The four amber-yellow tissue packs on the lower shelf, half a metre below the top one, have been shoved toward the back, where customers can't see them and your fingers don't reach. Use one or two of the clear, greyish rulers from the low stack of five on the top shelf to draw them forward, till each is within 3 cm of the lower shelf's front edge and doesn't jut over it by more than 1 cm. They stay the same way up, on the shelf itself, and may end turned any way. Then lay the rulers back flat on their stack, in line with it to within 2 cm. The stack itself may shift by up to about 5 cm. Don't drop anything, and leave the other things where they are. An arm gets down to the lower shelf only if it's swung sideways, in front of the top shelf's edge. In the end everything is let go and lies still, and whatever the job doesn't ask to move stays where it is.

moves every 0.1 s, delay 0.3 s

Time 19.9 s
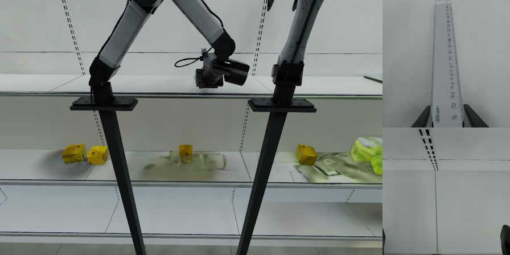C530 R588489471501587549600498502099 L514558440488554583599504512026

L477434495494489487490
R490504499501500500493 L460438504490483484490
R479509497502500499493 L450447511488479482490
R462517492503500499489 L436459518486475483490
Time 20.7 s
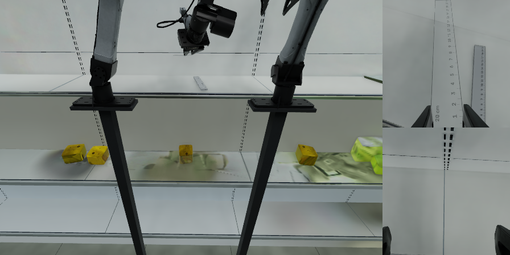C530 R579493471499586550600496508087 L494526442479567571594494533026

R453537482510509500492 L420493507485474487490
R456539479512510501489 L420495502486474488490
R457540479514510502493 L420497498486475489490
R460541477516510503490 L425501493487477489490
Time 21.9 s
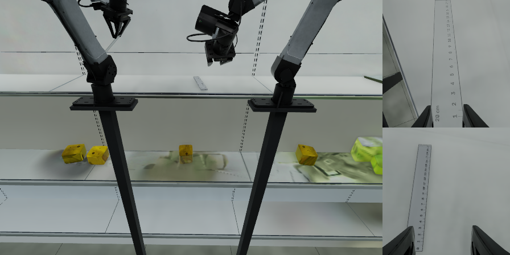C530 R521539444490564576598493519048 L428512450471593524531485594026

R498515504507503501500 L498507494497500500490
R502505504506502501500 L498507494
R503501503505502500500 L498506494
R504499502504502500500 L498505496
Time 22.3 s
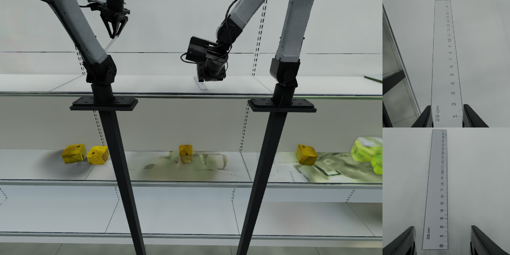C530 R514552441489556582599496516046 L426513449473594522531486594026

R503499502503501500500 L498502498
R502498502503501500500 L499501499
R502498501503501500500
R502498501
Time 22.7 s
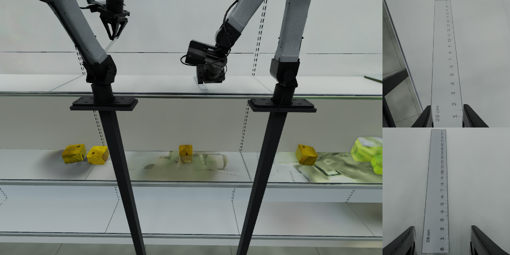C530 R514553441490554583599496515046 L426514448473594521531488594026

R502499501
R502500501
hold
hold
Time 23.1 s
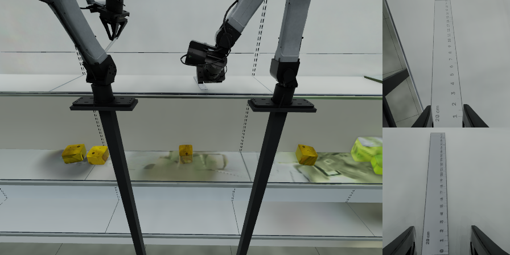C530 R514552442490552585599496514046 L426514448473594520531489595026

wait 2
R495503500
R490506500
R490512500
R491513500
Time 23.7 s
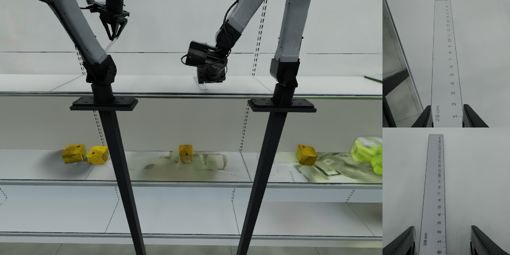C530 R515553442490552585599495514046 L426514448473594520531489595026

R493511500
R496511500
R499507500
R500504500
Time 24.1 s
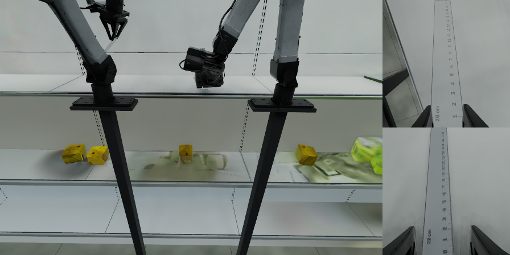C530 R513557442491552585599495514046 L426514448473594520531489595026

hold
hold
R500500500500500500493
R500500500500500500493
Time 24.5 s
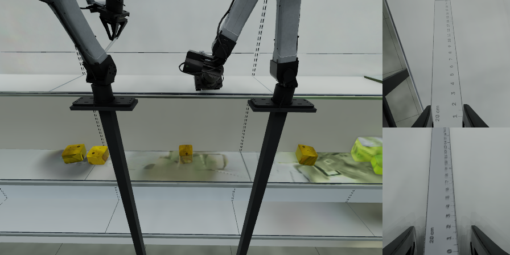C530 R513559442490552585599495514046 L426514448473594520531489595026

hold
hold
hold
hold
hold
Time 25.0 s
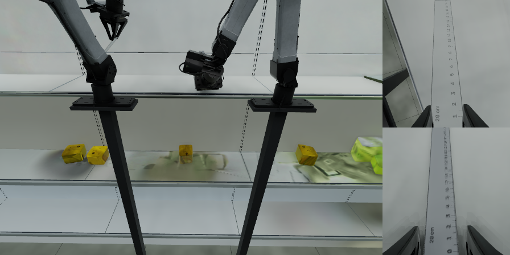C530 R513559442490552585599495514040 L426514448473594520531489595026

hold
hold
hold
R499501500
R499502500
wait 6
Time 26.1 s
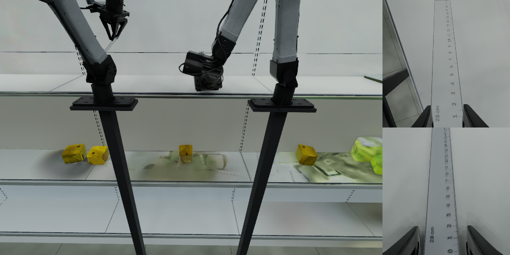C530 R512560442490552585599495514040 L426514448473594520531489595026

hold
hold
R500500500500500500514
R500499500500500500514
R500499500500500500507
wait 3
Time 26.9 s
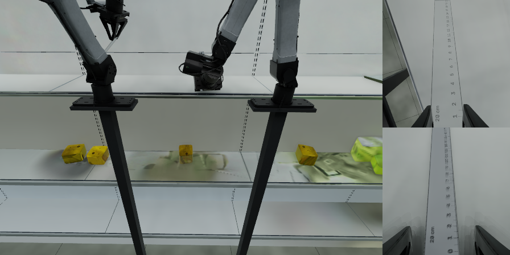C530 R512560442490552585599495514053 L426514448473594520531489595026

R499498500
R499497500
R498494500
R496492500
R495487500
R494483500500500503500
R493479500500500505500
R491478500500500506500
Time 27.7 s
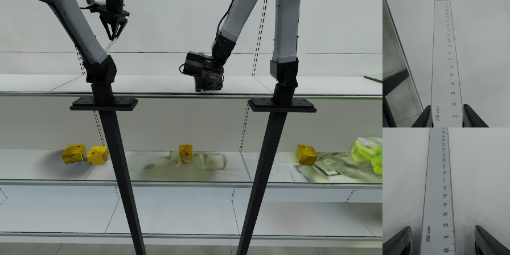C530 R514560442492552585599493514053 L426514448473594520531489595026

R491482500500500506500
R490486500500500505500
R491496500500500504492
R491503500500500504492
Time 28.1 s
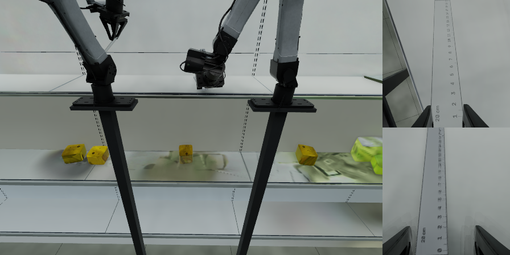C530 R514557442492552585599492514053 L426514448473594520531489595026

R492508500500500504500
R496511500
R499508500
R502505500
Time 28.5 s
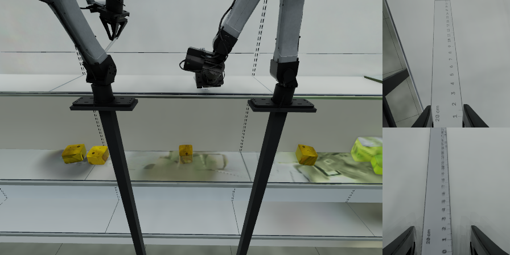C530 R513557442491552585599495514046 L426514448473594520531489595026

R502503500
R502503500
R502503500500500499494
R502503500500500499494
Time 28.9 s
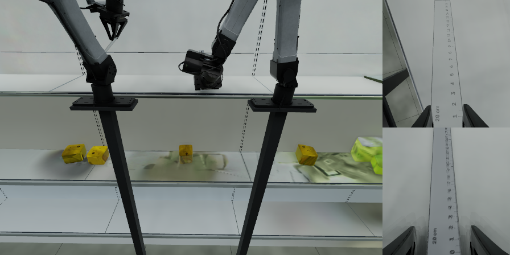C530 R512559442490551585599496514046 L426514448473594520531489595026

R502502500
hold
hold
hold
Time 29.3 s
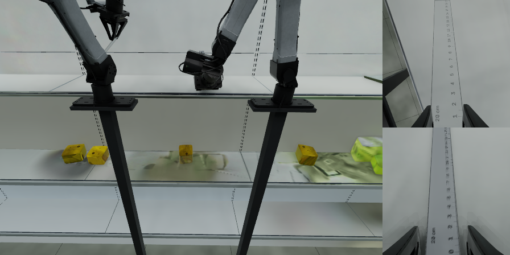C530 R512559442490552585599496514041 L426514448473594520531489595026

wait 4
R500500500500500500476
R500500500500500500476
R500500500500500500489
R500500500500500500491
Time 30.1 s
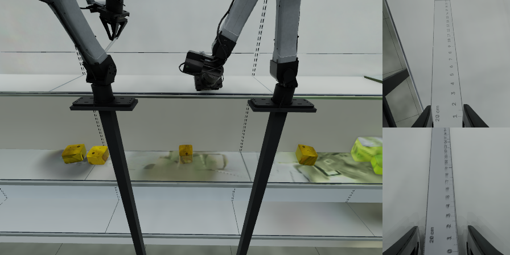C530 R513560442490552585599495514034 L426514448473594520531489595026

R500500500500500500491
R500500500500500500491
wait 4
R499496500 L493500498500497499490
R498493500 L485500496499494497490
R498486499 L474500491498489495490
R497479499 L469501488497487494490
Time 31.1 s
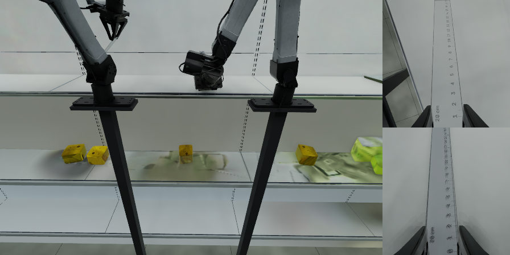C530 R513560442490552585599495514027 L425514448473594520530489595026

R492470492499498503490 L465503484496485492490
R486462486499497505490 L463504481496485491490
R477457467499490501490 L463504479496485490490
R472455452500484497490 L464504479497486490490
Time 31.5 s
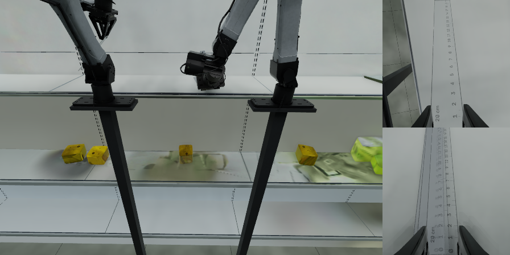C530 R515558442493552585598489514027 L415513446473595515511488599026

R467461439500477493490 L464506480498487489490
R466467435499474491490 L463507482499487489490
R468477434499472487490 L459513484501487487490
R470487434500471482490 L454516487504487486490
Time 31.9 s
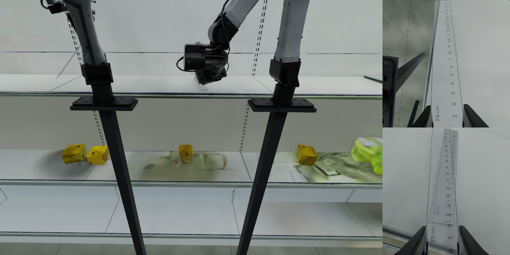C530 R512548430487553584593477529027 L399514438478597505483491598026

R474498438501471477490 L449525490508487485490
R476503441502471475490 L447531493511488485490
R477513453503473471490 L447537494514489485490
R478522464504474468490 L449541494516489486490
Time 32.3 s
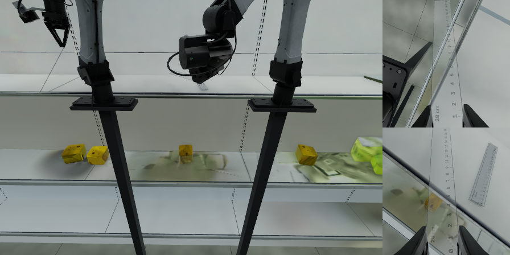C530 R503542408470555578575463555027 L384520429491600498457498590026

R479535484506477464490 L449544495518489487490
R479543496507478462490 L450545496519489489490
R478549510507479462490 L451548497520488490490
R477552523508480461490 L452549498520488490490
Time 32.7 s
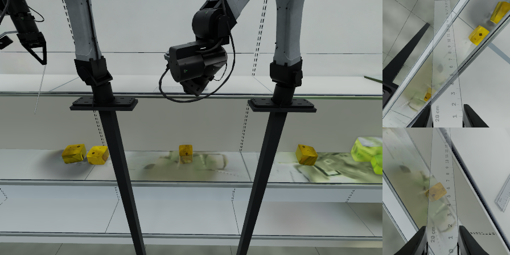C530 R496549395467560573544442568027 L366534423508599508439499580026

R478552532509480461490 L453552502521487491490
R479553536510480460490 L453555504521486492490
R482552540510479460490 L455556510522485493490
R482550543510478461490 L456557515523484493490
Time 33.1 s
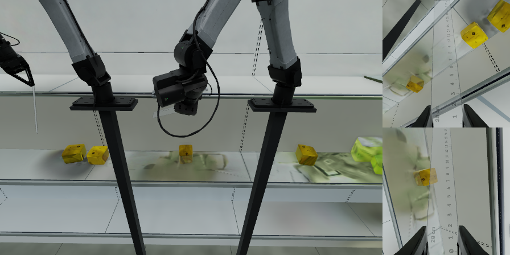C530 R491567399478564574505425566027 L351552418520595525427498568026

R485547546511477461490 L458557522523483493490
R486545548512477461490 L460557527524481492490
R489542549512477460490 L461556534524481492490
R490539550512478460490 L462554539524480492490
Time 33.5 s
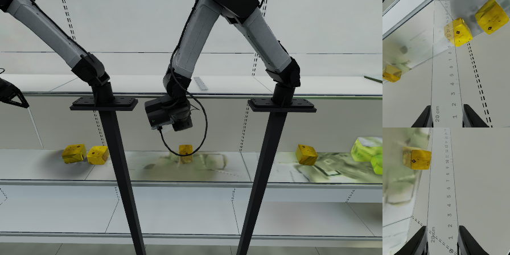C530 R487588412491563577465425557027 L337573418523586545417494555026

R492536550512479460490 L465551546524480491490
R492533549513480460490 L467547552524481490490
R495531548513481459490 L470545559524482489490
R496529547512482458490 L473543564525484489490
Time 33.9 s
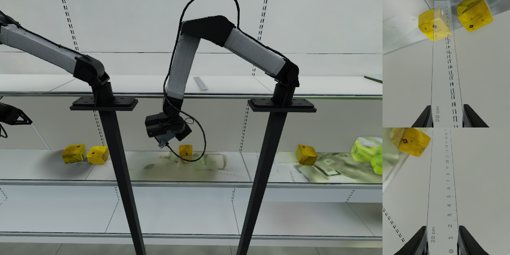C530 R486605428498556583430440539027 L326595424520574564408492538026

R497526546512484459490 L477540567525485488490
R498525545512486459490 L480538566526485486490
R499521543511489462490 L486530564524487485490
R500518542509491464490 L491523561523490483490
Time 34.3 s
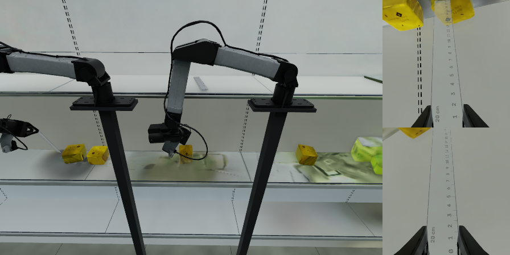C530 R486619443502547589408466520027 L316613439513559579403493521026

R499511538507494472490 L497512553519493483490
R499506535505495477490 L500505545516496485490
R498502527503497483490 L503498533512497487490
R499501521501498486490 L504496525510499490490
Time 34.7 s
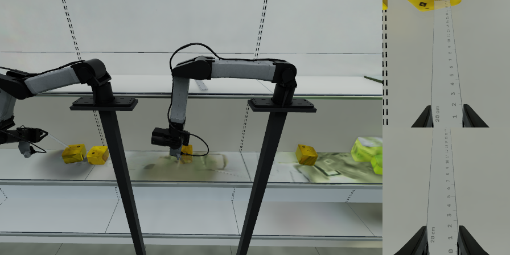C530 R487628456506536593401493509027 L309627457506543590400496509026

R498500513500498490490 L505495516508500492490
R497499508500499494490 L506496511506501494490
R497500505500499495490 L508498508506501496490
R498500505500500497490 L508498508505502497490
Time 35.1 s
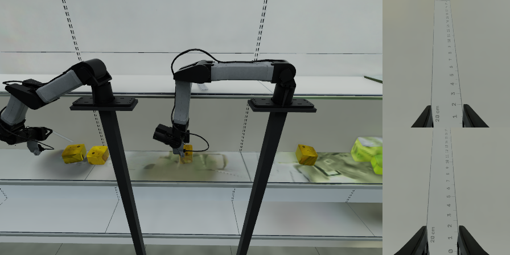C530 R488630463508532594400506506027 L307629465506536593400504505026

R498500505 L509499507505502497490
R497500505 L509499507505502497490
R498500504 L508500506504502498490
R499500503 L505499505503501499490
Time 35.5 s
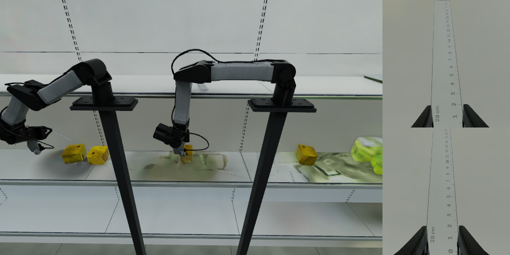C530 R487630464508532594401509505027 L307628466505535594400506504026

L501498502
L500498501
hold
hold
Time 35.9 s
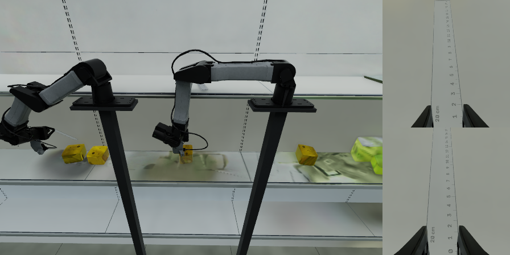C530 R486629465508532594401509505027 L309629468508531595400508505026

L498496500
L492489501
L487485502500500504490
L488487502500500504490
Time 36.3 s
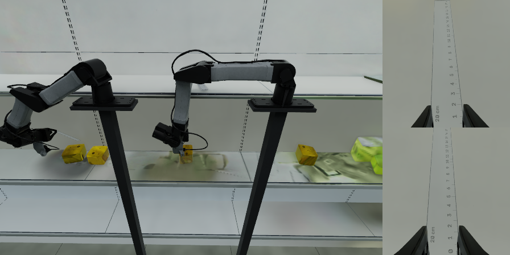C530 R486630465508532594401510505027 L312632467508531595401511505026

L494495501
hold
hold
hold
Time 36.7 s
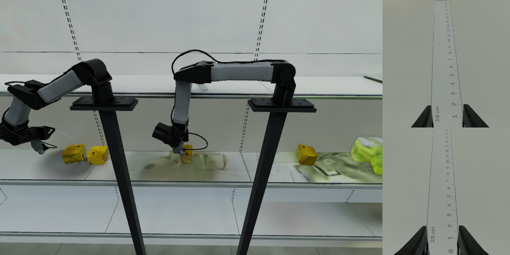C530 R486630465508532594401510505027 L309628468508530595400508505026

hold
L501502499
L502503499
L502503499
L502502499
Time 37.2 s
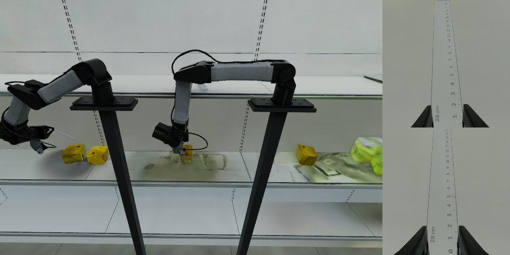C530 R486630465508532594401510505027 L308628468507530595400507505026

L502502499
L502502499
R503508498503500500490 L503503499
R505517496505500499490 L503504499501500501490
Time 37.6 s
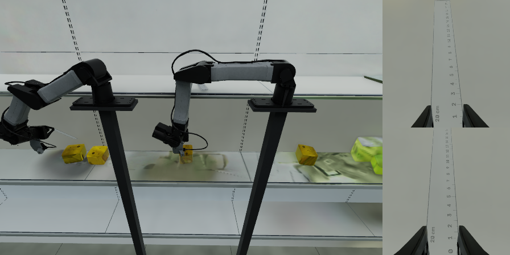C530 R486630465508532594401510505027 L308628468507531595400507505026

R506526493506500498490 L506507498501500502490
R504528492506500498490 L506505498502500503490
R499524493506500500490 L506503497502500504490
R496520492505499501490 L504502497503500505490
R495513488503498502490 L505503497503499506490
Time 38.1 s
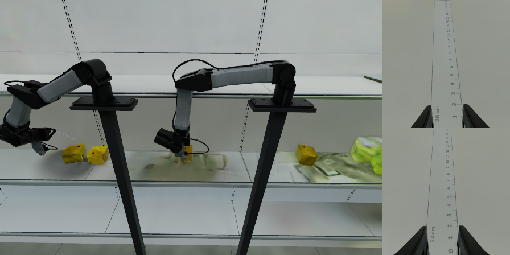C530 R489637465510528595401511507027 L310631467507531595400506505026

R497509484 L507504497503499506490
R497501479499498503490 L510505496503499504490
R497497475496498506490 L509506495504500503490
R497493471494497508490 L509507495504500504490
